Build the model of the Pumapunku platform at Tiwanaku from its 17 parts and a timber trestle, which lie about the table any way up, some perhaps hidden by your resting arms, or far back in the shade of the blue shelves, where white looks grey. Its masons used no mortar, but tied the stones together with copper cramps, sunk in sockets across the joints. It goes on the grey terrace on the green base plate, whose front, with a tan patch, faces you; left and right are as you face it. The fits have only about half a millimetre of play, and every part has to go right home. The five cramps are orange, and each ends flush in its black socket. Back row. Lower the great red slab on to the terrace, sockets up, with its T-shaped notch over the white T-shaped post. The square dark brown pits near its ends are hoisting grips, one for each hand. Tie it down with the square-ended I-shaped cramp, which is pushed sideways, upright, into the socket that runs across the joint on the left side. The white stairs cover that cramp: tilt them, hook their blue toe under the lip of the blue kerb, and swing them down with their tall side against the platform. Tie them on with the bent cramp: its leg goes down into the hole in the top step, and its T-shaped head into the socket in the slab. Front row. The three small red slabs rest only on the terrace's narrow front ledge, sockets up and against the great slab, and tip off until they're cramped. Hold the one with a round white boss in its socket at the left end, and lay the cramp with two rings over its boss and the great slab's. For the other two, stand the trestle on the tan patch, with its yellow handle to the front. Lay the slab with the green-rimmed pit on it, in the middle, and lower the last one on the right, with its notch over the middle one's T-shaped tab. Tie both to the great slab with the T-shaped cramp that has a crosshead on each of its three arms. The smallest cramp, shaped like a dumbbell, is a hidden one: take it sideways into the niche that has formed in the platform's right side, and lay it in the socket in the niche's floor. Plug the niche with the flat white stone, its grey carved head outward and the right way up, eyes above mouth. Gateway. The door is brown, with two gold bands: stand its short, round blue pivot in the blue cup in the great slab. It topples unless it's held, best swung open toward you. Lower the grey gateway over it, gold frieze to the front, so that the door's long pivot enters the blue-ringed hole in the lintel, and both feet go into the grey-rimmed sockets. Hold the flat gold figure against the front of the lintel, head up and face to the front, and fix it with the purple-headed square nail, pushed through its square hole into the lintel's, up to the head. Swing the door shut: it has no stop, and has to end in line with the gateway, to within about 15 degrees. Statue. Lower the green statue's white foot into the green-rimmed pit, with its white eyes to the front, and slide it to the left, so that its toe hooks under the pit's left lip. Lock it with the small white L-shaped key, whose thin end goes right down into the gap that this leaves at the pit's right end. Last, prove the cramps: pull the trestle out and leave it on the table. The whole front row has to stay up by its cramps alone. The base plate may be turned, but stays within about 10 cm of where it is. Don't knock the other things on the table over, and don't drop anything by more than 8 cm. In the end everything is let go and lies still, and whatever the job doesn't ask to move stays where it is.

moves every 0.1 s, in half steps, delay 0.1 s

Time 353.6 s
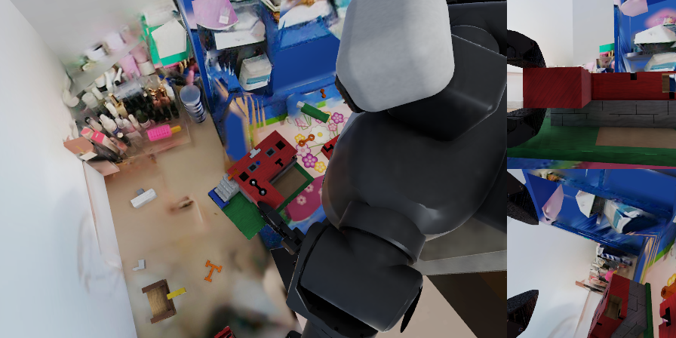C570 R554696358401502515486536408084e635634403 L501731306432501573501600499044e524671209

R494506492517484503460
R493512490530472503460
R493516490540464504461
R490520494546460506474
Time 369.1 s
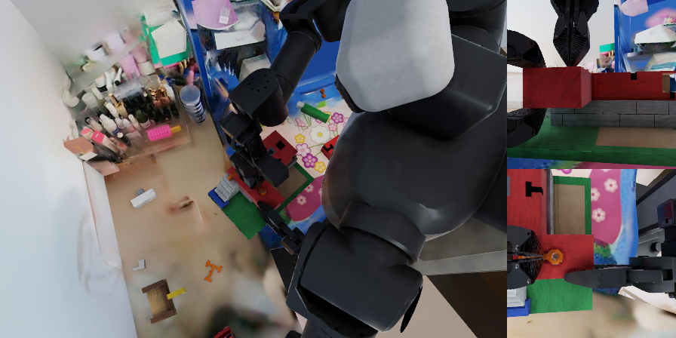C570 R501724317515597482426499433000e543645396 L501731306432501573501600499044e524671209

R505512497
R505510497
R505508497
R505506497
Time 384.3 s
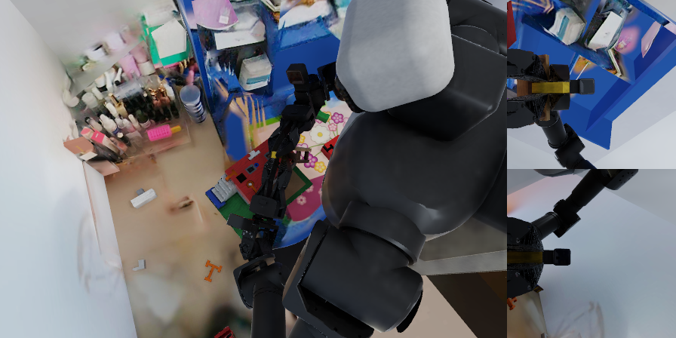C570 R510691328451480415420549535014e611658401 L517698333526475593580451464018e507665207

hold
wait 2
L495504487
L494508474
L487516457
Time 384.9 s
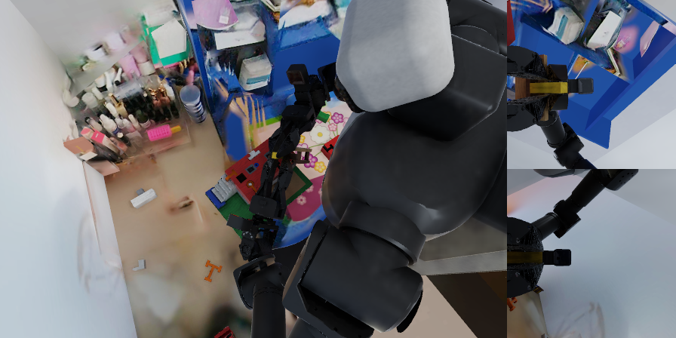C570 R511691327451480415420549535014e611658401 L517698331526474593580451464020e507664206

L485518447
L486518454
L488514463
L492508479
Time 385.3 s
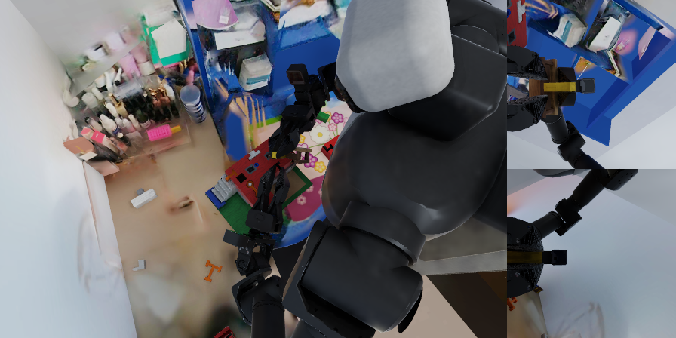C570 R511691327451480415420549535014e611658401 L515701323526474593579451464020e507662203

L496506491
hold
hold
R511504481505490506490 L496498479500502504500
R521506462510480511490 L496496462501506506500
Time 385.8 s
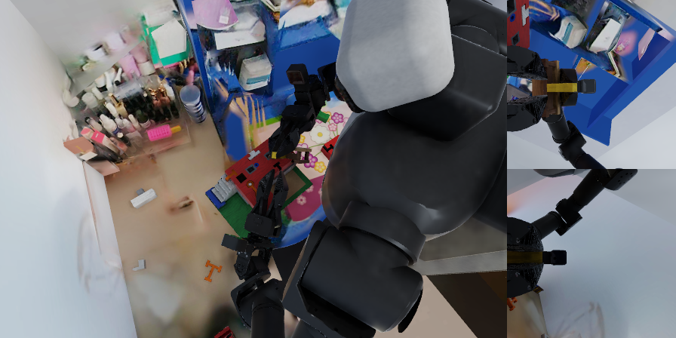C570 R511692327452481414419548534014e611658401 L514701321527475593580451464020e507661202

R534508443515470517490 L494494440501510511500
R545512433522462522490 L492492426500512513500
R547520434525458523490 L489492411499514516500
R547524438526456525490 L489490403499514516500
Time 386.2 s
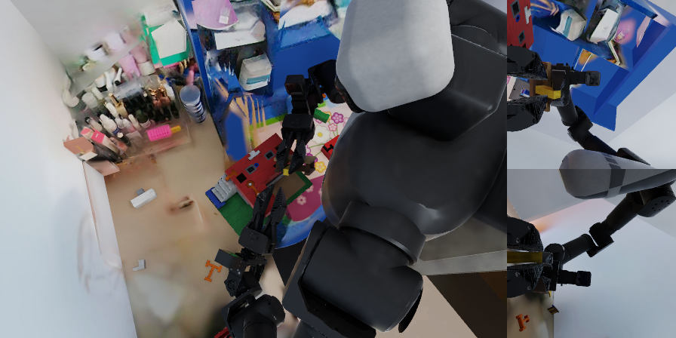C570 R520696315476490404408533520014e605660401 L513699308536476590580459457020e504654198

R547534447529456526490 L488492401499514516500
R547540456529456526490 L490492404497516517500
R546544468530456525490 L490492418496514515500
R544550476530456525490 L489492429497510513500
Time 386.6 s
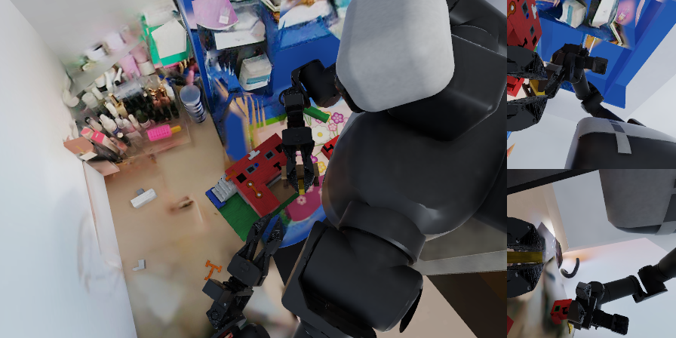C570 R530704306508510401401514493014e596663401 L512697288548480585579468448020e500644192

R538552486532458524490 L493494445500508509500e500476487
R535558494533458521490 L495496460499506507500
R524558504534458523490e452508489 L496498479
R513558509535460525490 L498500492
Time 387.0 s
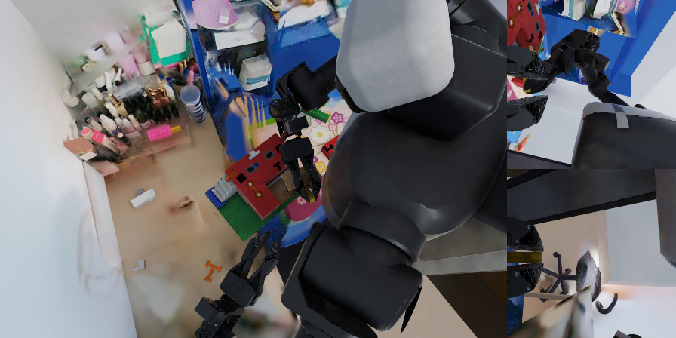C570 R539717304534538414406503465014e586664400 L511695278554484583578473444020e499639190

R498554514535462525490
R490554516536462527490
R484556513529470521490
R485556510522480516490
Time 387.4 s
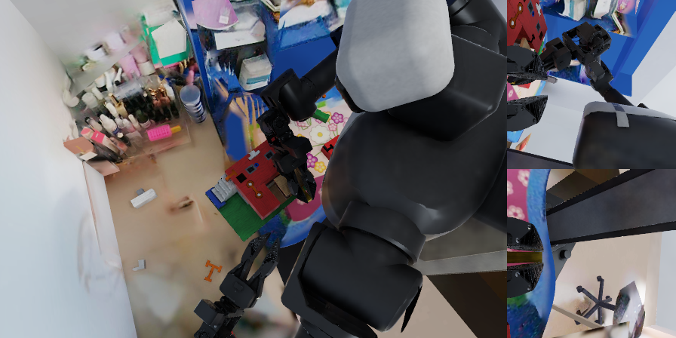C570 R538730308544565438419500442014e576665397 L510695278554484583578473444020e498639190

R492550506511490508490
R499538498
R502524499
R504508498
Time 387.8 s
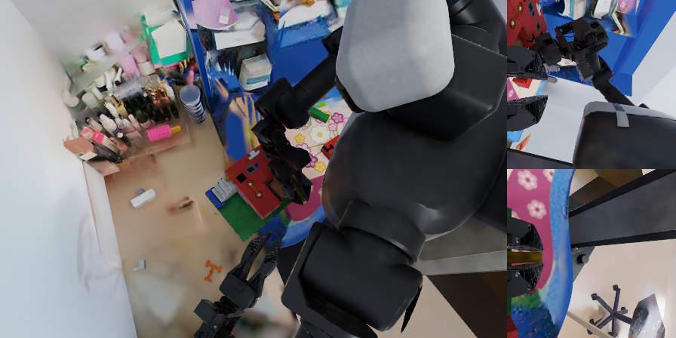C570 R536739309544571446423500437014e571666394 L510695277554484583578473444020e498639190

R503500496
R503500496
R503500496
hold
hold
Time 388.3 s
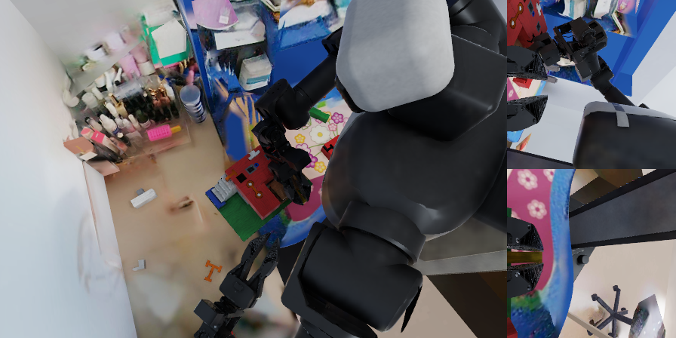C570 R537740309545571446423500436014e571666394 L510695277554484583578473444020e498639190

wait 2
R498508501
R496516502
R497516504
R499512503
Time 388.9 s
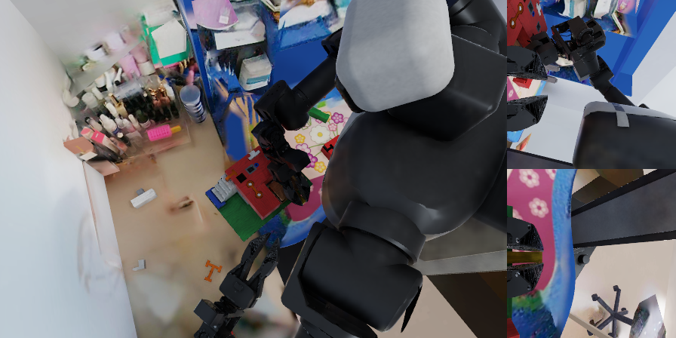C570 R536742309545571446423499436014e571667393 L510695277554484583578473444020e498639190

R498508501
R500508500
R500504500
hold
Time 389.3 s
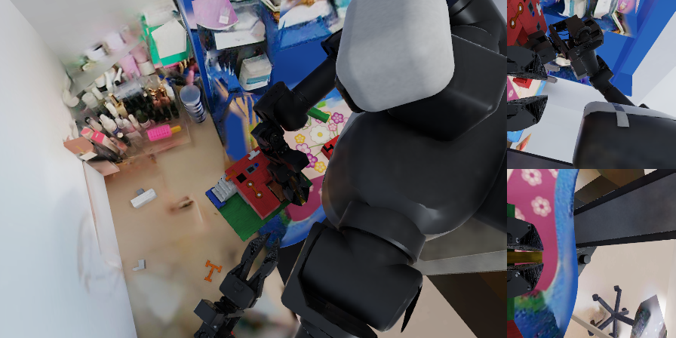C570 R536743309545571446423499436014e570667392 L510695277554484583578473444020e498639190

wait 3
R500500500
R500500500500500500514
R500500500500500500508
R500500500500500500506
hold
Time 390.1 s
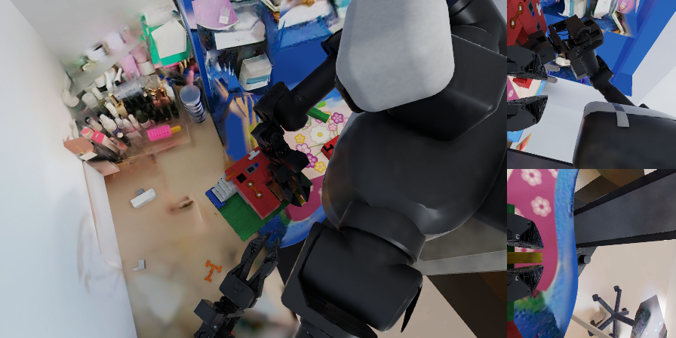C570 R536744309545571446423500436021e570667392 L510695277554484583578473444020e498639190

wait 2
R494490505
R490484512
R481474521
R476468528
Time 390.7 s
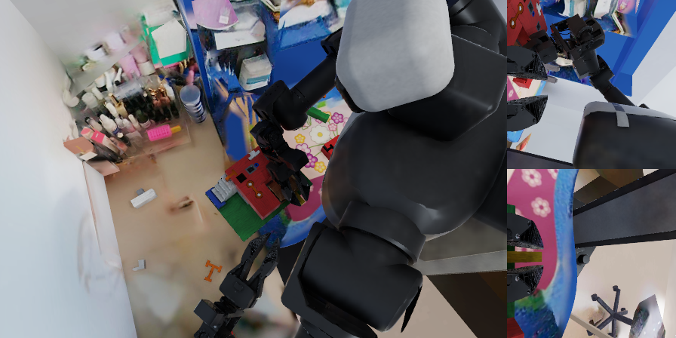C570 R535741310545571445423500436021e570666393 L510695277554484583578473444020e498639190

R479472524
R483478520
R491488513
R495496507
